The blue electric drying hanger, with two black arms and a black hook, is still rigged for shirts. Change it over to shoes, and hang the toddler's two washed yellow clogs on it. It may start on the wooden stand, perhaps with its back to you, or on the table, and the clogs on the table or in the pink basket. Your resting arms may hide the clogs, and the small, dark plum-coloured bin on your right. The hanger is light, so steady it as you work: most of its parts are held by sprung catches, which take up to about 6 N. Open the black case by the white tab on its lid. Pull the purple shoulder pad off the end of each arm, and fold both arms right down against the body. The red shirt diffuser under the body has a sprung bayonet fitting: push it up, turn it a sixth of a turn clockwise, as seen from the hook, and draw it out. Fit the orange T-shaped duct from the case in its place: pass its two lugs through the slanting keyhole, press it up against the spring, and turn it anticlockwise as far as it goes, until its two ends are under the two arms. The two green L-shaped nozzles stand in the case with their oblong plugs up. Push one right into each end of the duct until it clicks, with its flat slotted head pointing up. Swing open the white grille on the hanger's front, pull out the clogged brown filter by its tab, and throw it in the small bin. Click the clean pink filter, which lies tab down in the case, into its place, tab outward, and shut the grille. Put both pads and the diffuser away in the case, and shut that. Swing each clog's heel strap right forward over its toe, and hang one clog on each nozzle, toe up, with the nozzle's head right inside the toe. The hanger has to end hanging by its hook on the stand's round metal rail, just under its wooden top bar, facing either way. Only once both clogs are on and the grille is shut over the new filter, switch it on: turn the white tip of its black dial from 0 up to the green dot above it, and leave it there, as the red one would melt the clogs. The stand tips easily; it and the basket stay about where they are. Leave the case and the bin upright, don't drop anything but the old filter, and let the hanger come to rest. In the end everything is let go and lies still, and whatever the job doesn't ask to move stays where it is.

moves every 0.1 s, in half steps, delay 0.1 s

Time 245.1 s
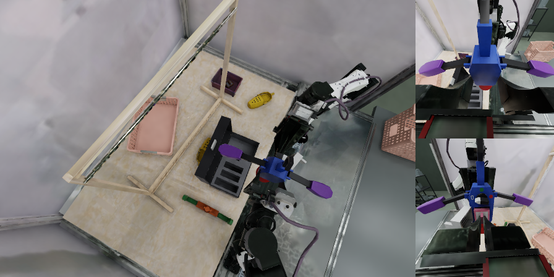C572 R547648286453478415412501548006 L540648274539508592592499461062

R493508498
R493508498
R493508498
R493508498
R493508498
R493506498
R493506498
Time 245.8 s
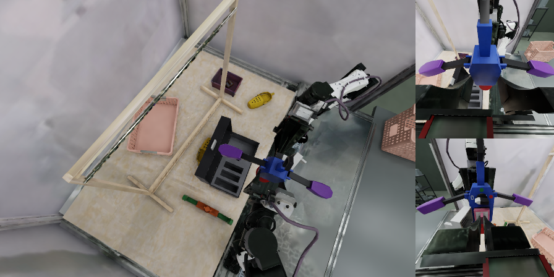C572 R547648286452478415413501549006 L540648274539508592592499461062

R496506499
R496506499
R496504501
R496506499
R496506499
R496506499
R496506499
R496506499
R496506499
R496506499
R496504501
R498500501498500501495
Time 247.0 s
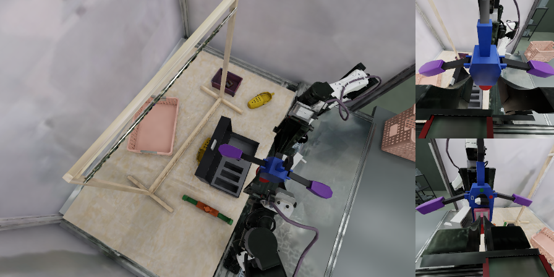C572 R547648286452478415413501549006 L540648274539508592592499461062

R500494500499500502495
R500490500497500505495
R501488502495500505495
R501486502495500505495
R501490502497500505495
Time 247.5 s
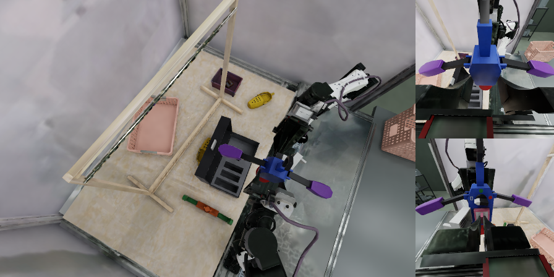C572 R546647286452478415413500549006 L540648274539508592592499461062

R502490501
R502490499
R502490499
R501490496
R498490492497502505495
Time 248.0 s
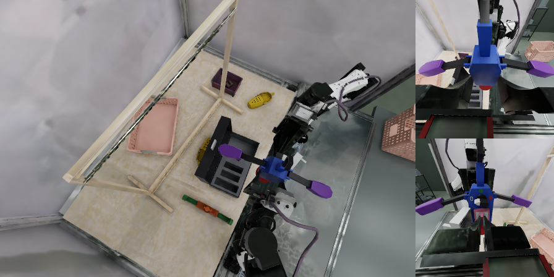C572 R546647286452477415413500549006 L540648274539508592592499461062

R498492492497502505495
R498490494497502505495
R499490498
R500492500
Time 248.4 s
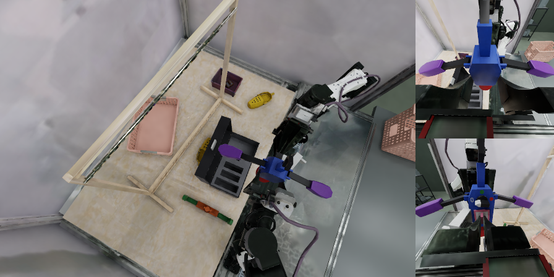C572 R546647285451477416413500550006 L540648274539508592592499461062

R500492500
R502492499
R500492500
R500492500
R502492501
R502492499
R502492499
R501492502
R501492502
R502492501
R502492501
R502492501
R502492501
R500496500496498501495
R500502500495494497495
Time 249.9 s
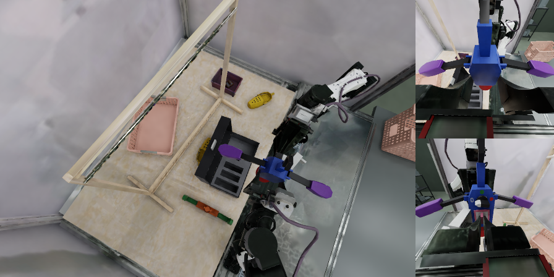C572 R546647284451477416414499550006 L540648274539508592592499461062

R499504498493492498495 L501500502
R501506496493488498495
R501506496491484498495 L501500502
R501506496491484498495 L499498502
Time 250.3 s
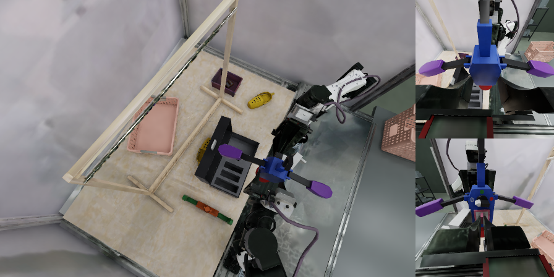C572 R546647284454473415412500548006 L540648274539508592592499461062

R503506495491482498495 L499498504502502501490
R502508493491484498495 L499498504
R502510491495484495495 L502498506
R502512491496486495495 L504496505
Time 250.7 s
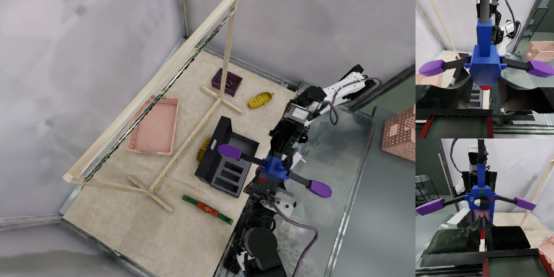C572 R545648284459469414410500543006 L540648274539508592592499461062

R499516490500488492495 L502496508
R501516489500490492495 L501496510
R499518490501492489495 L501496512
R497520490503494489495 L499496513
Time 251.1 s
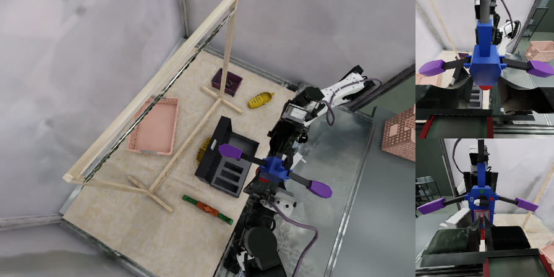C572 R545648284460468414409501542006 L540648274539508592592499461062

R496520493503494489495 L499496513
R496520493503494489495 L497496513
R496520493503494489495 L497496513
R497520490503494489495 L497496513
R498514494502496491495 L498496509
R499508496500496494495 L500496506
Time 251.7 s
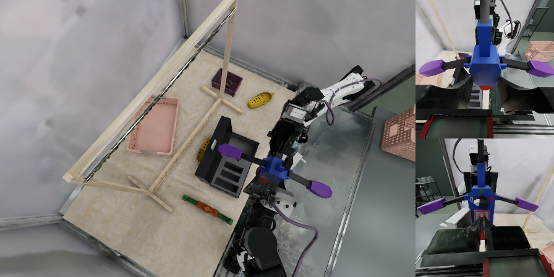C572 R545648284461468414409501541006 L540648274539508592592499461062

R499508496502496493495 L500496506
R499504498501498496495 L501496502
R502498499501498498495 L500496500
R502496501 L499496498
R503492503500498500495 L501496496502500501490
R505492503 L501498498
R504492501
R504494501
R504494499
R504494501
R504494501
R504494501
R504494501
R502496499
R502494499
R502494499
R504494501
R504492501
R504492501
R504494501
R504494501500498500519
R502494501500498500519
R502494499499498498517
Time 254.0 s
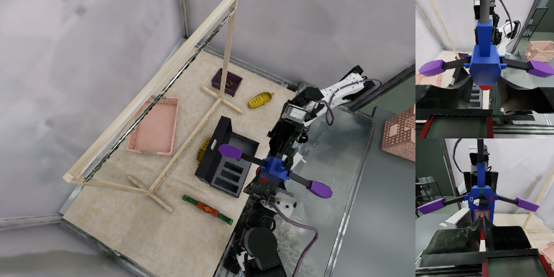C572 R545648284462468413408501540022 L540648274539508592592500461062

R501496502
R501494502
R501494502
R498496501
R504492507504500499500
R508490512506500498500
R514492527515500494500
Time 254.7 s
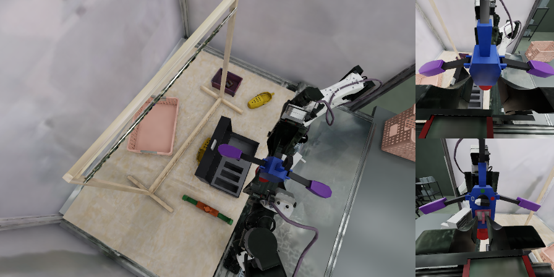C572 R545648284462469413408501540023 L540648274539508592592500461062

R520492536520498490500
R526486534517498495500
R533484530516496498500 L498506499
R534492526516494498500 L498506499
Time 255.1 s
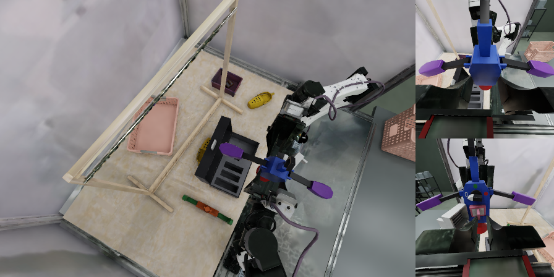C572 R545649288459477412409503542023 L540647274540507591592501460062

R530492525515494496500 L498508499
R529490523515496496500 L498508499
R529488515510494499500 L498508499
R531486514509494502500 L498508499
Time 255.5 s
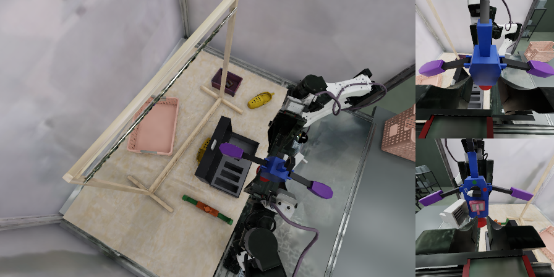C572 R546650291458485410409504542023 L540647274540507591592501460062

R529488515509496502500 L498508499
R526482514507496502500 L498508499
R525478510504496505500 L498508501
R525478508502496508500 L498508499
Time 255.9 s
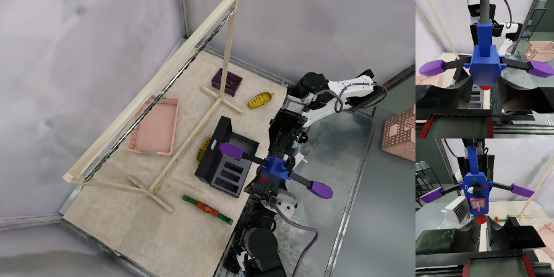C572 R547650292459489409409505541023 L540647274540507591592501460062

R522480506502498506500 L498506501
R518482505 L496506501
R514484505501498504500 L498504501
R514482505 L496504501
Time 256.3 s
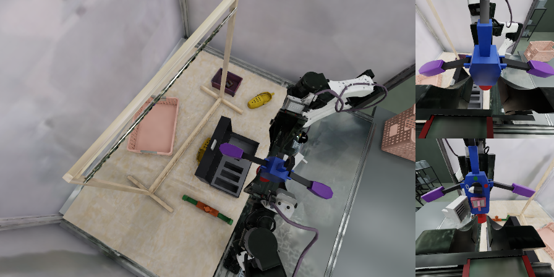C572 R547651293459490409409505540023 L540648274540507591592501460062

R514482505 L498504501
R516482504 L496504501
R516480504 L496504501
R514482505 L496504501
R514480505 L496504501
R516480504500498506500 L496504501
R516480504500498506500 L496504501
R516480504500498506500 L496504501
R516480504500498506500 L496504501
R514480505500498506500 L496504501
R514480505500500506500 L498504501
R512482505 L498504501
R511486503 L496504501
R511488501 L496504501
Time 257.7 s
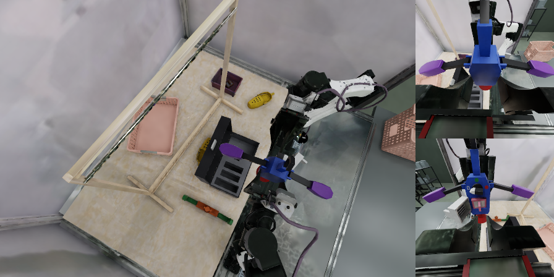C572 R548650293459490409409505541023 L540648274540507591592500460062

R509490502 L496504501
R509488502 L498504501
R509488502 L496504501
R509488502 L496504501
R509488502 L496504501
R509488502 L496502501
R509490502 L496504501
R506492500 L496504501
hold
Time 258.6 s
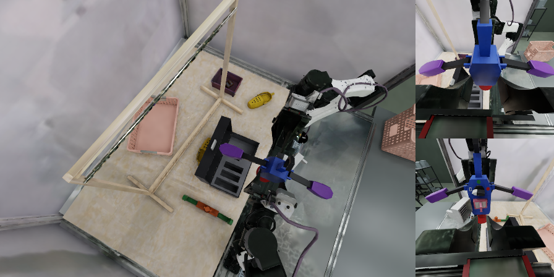C572 R549649293459489409409503541023 L540648274540507591592500460062

L496504501
L496504501
L496502501
R498498499500500500477
R496494499500500500477 L496502501
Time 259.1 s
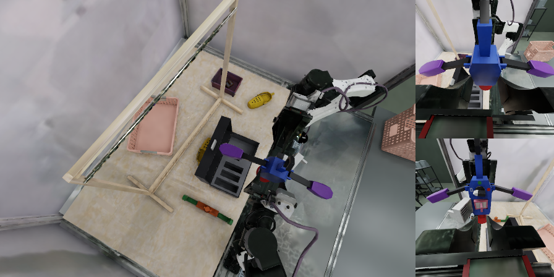C572 R549648293459489409409503541015 L540648274540508591592500460062

R495494497500500500485 L496502501
R493498496
R494502491
R491502490502502499500
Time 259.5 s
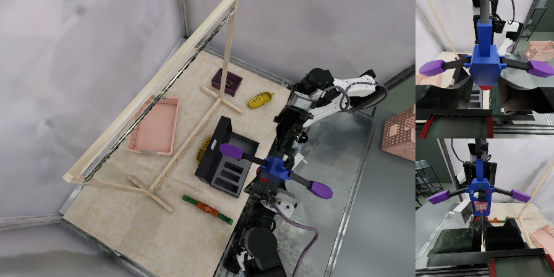C572 R549647293459488409409502541000 L540648274540508591592500460062

R492500488
R489496491
R488498493500506500500
R486498494500508500500
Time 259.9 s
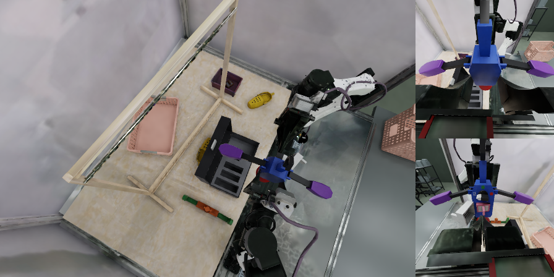C572 R550646291461489409408501539000 L540648274540508591592500460062

R486500494499506498500
R486498494499506498500
R485500498499506498500
R487502497
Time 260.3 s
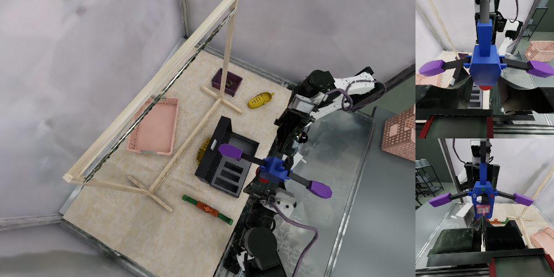C572 R549646290460489409408501540000 L540648274539508592592500461062

R489502499
R491502498
R491502498
R491502498
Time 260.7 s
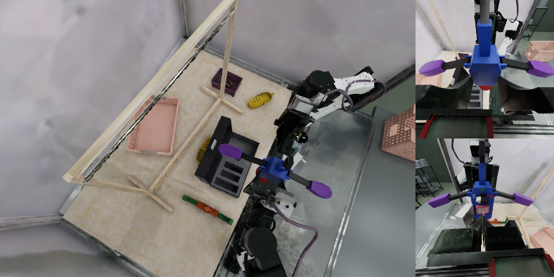C572 R549646290460489409409501541000 L540648274539508592592500461062

R492502500
R494504500
R494504500
R496504499
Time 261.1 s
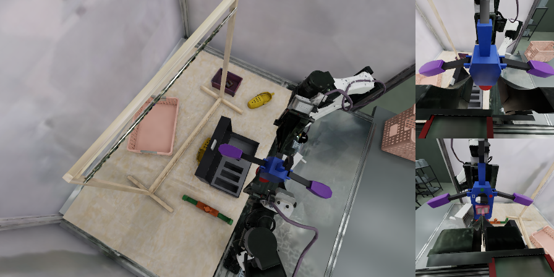C572 R549646290459489409409501541000 L540648274539508592592500461062

R496504499
R496504499
R496504499
R496504499
R496504499
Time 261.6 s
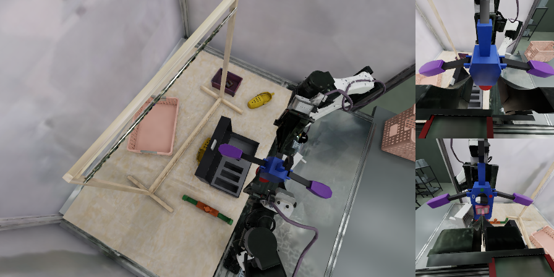C572 R549646290459489410409501541000 L540648274539508592592500461062

R496504501
R496504501
R496504501
R496504501
R496504499
R496504499
R496506499
R495506497
R495508495
R492510492501500498500
R489512491
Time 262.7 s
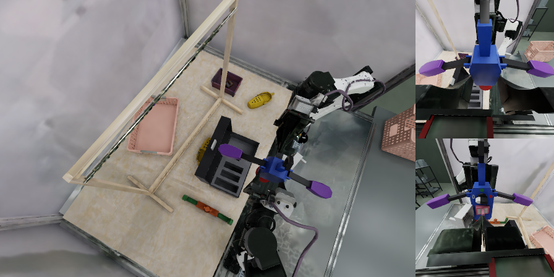C572 R549646290459489410409501541000 L540648274539508592592500461062

R485514490
R487512491504502499500
R490510494
R493506496
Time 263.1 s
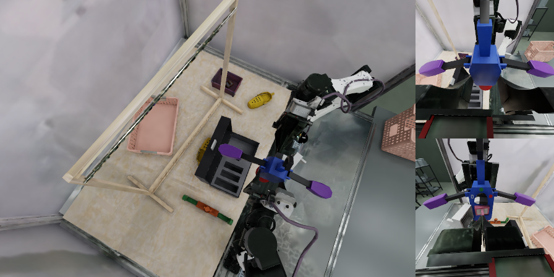C572 R547647288459490409409502541000 L540648274539508592592500461062

R494504500
R496502499
R496502499
R496502499
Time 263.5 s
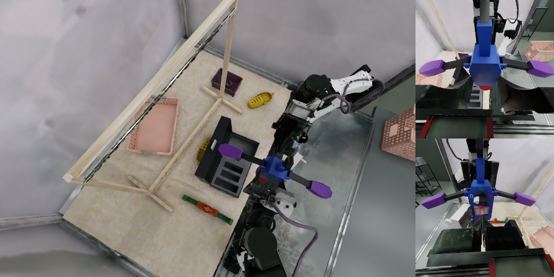C572 R547648288458491410409501542000 L540648274539508592592500461062

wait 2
R497502497 L501498502
R496500495 L501498504
R496500493 L500496506
R496498493500498500500 L498494507504500501490
R494496493 L498492507
R494496491 L499490511507500502490
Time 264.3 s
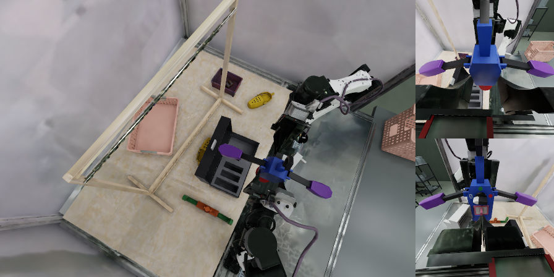C572 R546648287458491410409502542000 L540648274539508592592500461062

R493496489 L499490513507502502490
R494494487 L498488515507502502490
R494494487 L498488517509502502490
R494494485498496501500 L497488519509502502490
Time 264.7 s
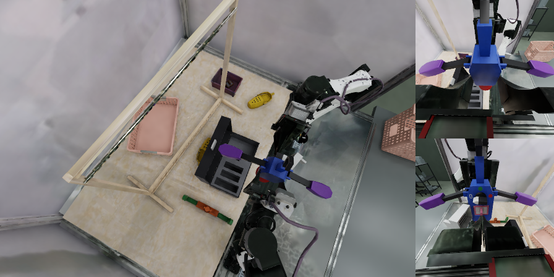C572 R547648287458491410409501542000 L540648274539508592592500461062

R494494487 L497488519509502502490
R494496487 L497488519507502502490
R494498487 L497490519507502502490
R494498487 L498492521507502502490
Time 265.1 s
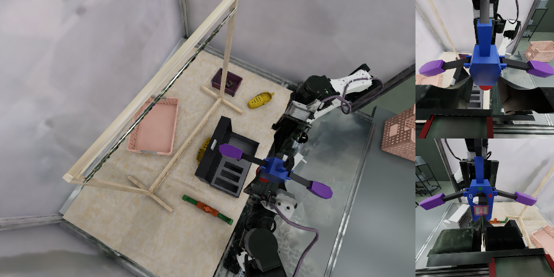C572 R547648287458491410409501542000 L540648274539507592592501461062

R494498487 L497492519507502502490
R494498487 L498492521507502502490
R495496489 L498494515504502501490
R498496492498498501500 L497496511
R498494494 L498498507502500499490
R501492496 L499500502
R501490498 L502500499500500500490
R504490499497500503500 L501502498
R502492499
R499494498
R499496498
R499496498
R499496498
R499496498
R499496498
R499496498
R498496499
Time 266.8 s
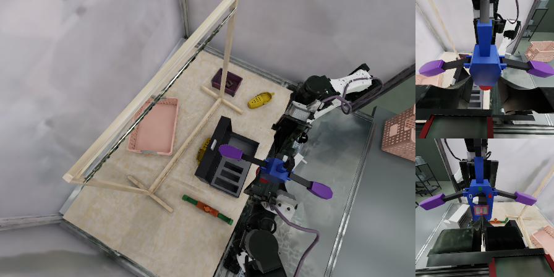C572 R547647287458491410409501542000 L540648274539507592592501461062

hold
hold
hold
hold
hold
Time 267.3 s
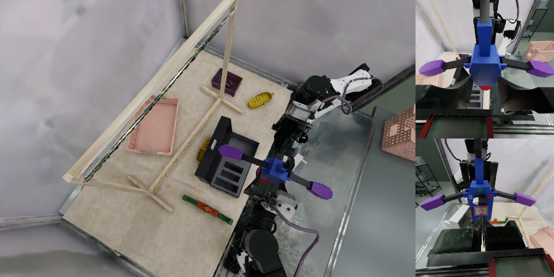C572 R546647287458491410409501542000 L540648273539507592592501461062

hold
hold
hold
hold
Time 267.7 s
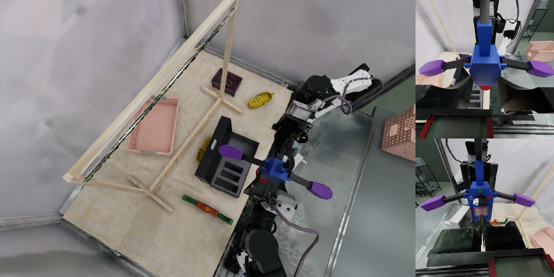C572 R546646287458490410409501542000 L540648273539507592592501461062

R507510511501496496500
R514516521502494493500
R527510530507492494500
R536502534511492495500
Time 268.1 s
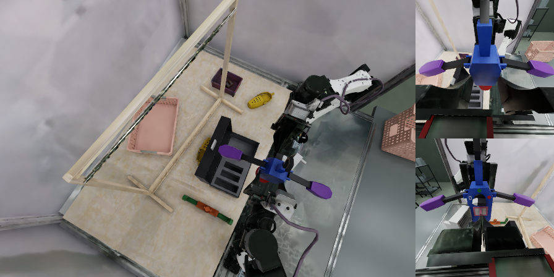C572 R546647288457490410410502543000 L540649274539508592592500461062

R547494529514490496500 L501492496
R548490522514490496500 L503492495
R543494521514492496500 L501492496
R539506521515494494500 L501492496
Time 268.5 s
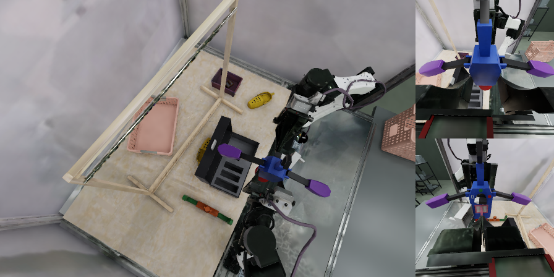C572 R548646292458493409409501542000 L540649275539509592592499461062

R536510519516494491500 L501492496
R534510518516494491500 L501492496
R534508518515494494500 L501492496
R529510515514494492500 L501492496
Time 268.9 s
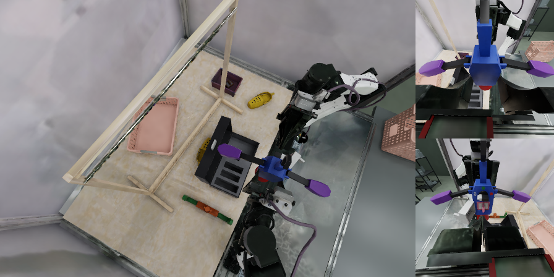C572 R551646294459498409409501541000 L540649275539509592592499461062

R526514512511494493500 L503492495
R522510506509494494500 L503492495
R522508504505496495500 L503492495
R520506505505496496500 L501492496
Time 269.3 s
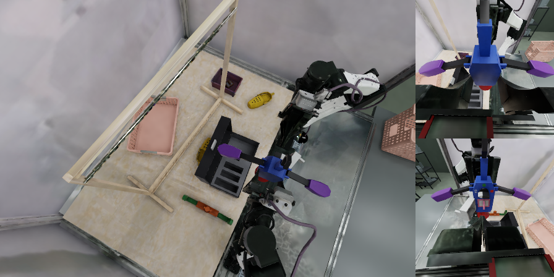C572 R552647295459503409409501541000 L540649275539509592592499461062

R519504503503496497500 L503492495
R519504503 L503492495
R518504504 L503492495
R519504503 L503492495
R519504503 L503492495
R518504504 L503492495
R518504504 L501492496
R518504504 L501492496
R518504504 L503492495
R518504504 L503492495
R518502504 L503492495
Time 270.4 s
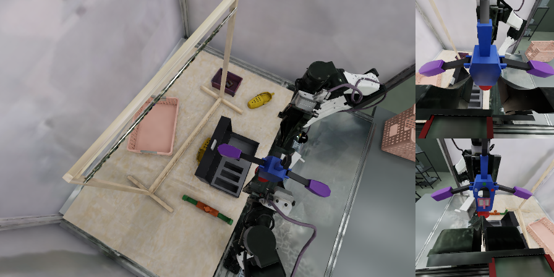C572 R552647295459503409409502541000 L540649275539509592592499461062

R516500504 L501492496
R513496503 L503492495
R509494502 L503492495
R506494500 L503492495
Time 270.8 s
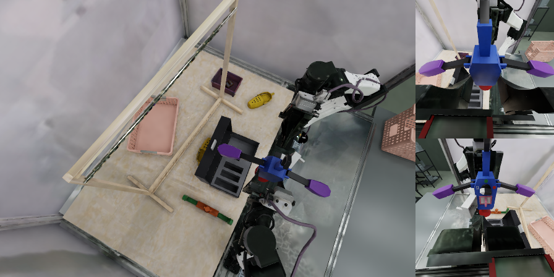C572 R553648296460505408408503540000 L540649275539509592592499461062

R506492500 L503492495
R506492500 L503492495
R506492500 L505492495
R504492501 L505492495
R504492501 L505492495
R504494501 L501492496
R504496501 L501492496
R504496501 L501492496
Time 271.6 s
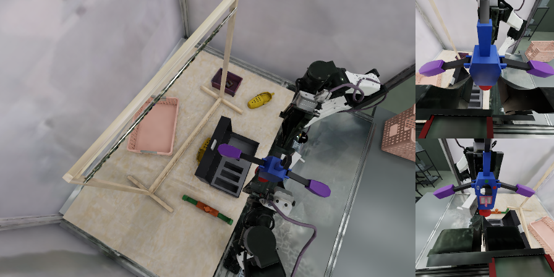C572 R554648296461505408408502540000 L540649275539509592592499461062

R504496501 L503492497
R504496501 L503492497
R504496501 L503492497
R502496501 L501492496
R502496499 L501492496
L501492496
L505492496
L505492496
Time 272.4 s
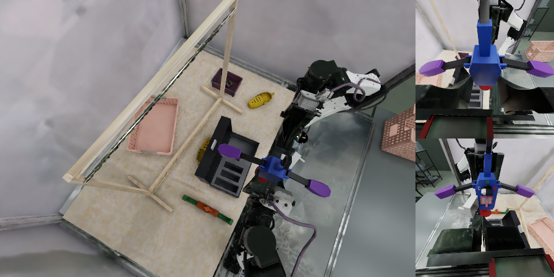C572 R554647296461504408408502540000 L540649275539509592592499461062

R528506495496502501500 L503492497
R558514491492504500500 L501492498
R552516492494504500500 L501492498
R554516485495506495500 L501492498
R542514478498510492500 L501492496
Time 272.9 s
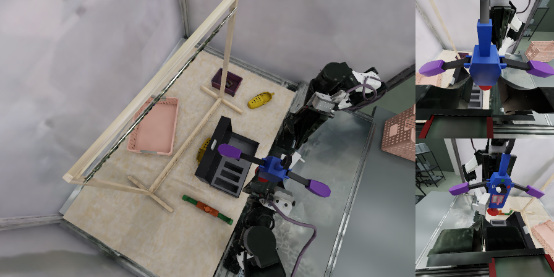C572 R565647295464500407407498536000 L540649275539509592592499461062

R515524477500512485500 L501492496
R513526478502516485500 L503492497
R497524482503524487500 L503494497
R484524455503522487500 L503494497
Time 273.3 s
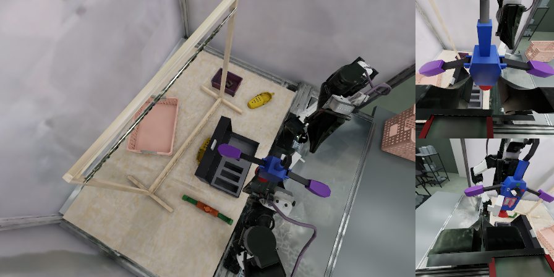C572 R574646291468499405405498532000 L540649275539509592592499461062

R470520434501520489500 L501492498
R446518446500526492500 L501492498
R421514453499526496500 L501494498
R418508464498518499500 L501494498
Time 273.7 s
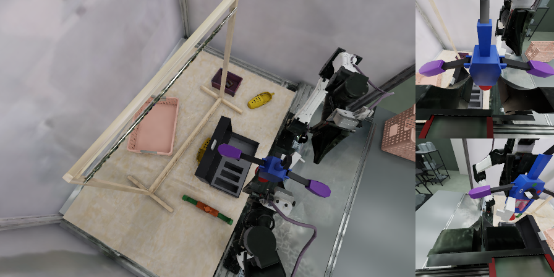C572 R574650281466505406406501534000 L540649275539509592592499461062

R415488492492512502500 L501494498
R418476510489504505500 L501494498
R432474531489498507500 L501494498
R429474544490498509500 L512494492500508500490
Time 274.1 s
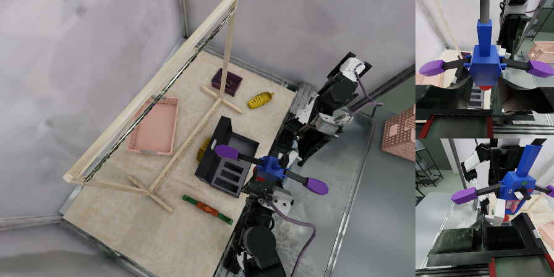C572 R564651283461505408408503539000 L538649275534509594594500466062

R422476542492500510500 L522494490499514498490
R424484533496494509500 L520494490499512498490
R439486510498488509500 L518496491499510498490
R447488496498486509500 L515496494500508500490
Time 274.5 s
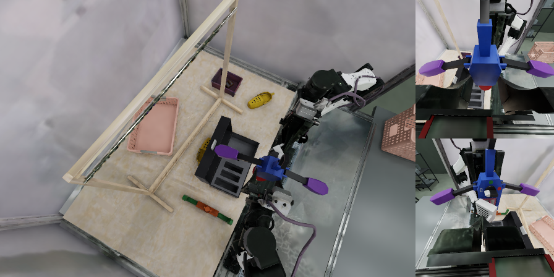C572 R549649292456503410410504544000 L538649275535508593593500464062

R466486480496490509500 L513496494500508500490
R474488474496496507500 L513496494500508500490
R486484479496500507500 L511496495500506500490
R488484485496500507500 L509496495
